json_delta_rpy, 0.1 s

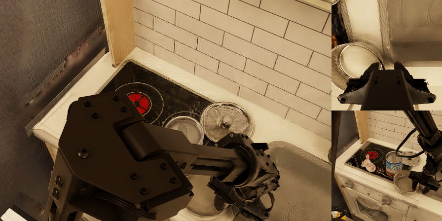R 276 -103 25, 1 11 -99, -5 -99 -11, 26. Camera 19 -152 640, 47 32 -82, 56 -83 0

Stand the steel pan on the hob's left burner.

{"arm": {"position": {"x": 0.3, "y": -0.5, "z": 0.6}, "grip": 0.00}}
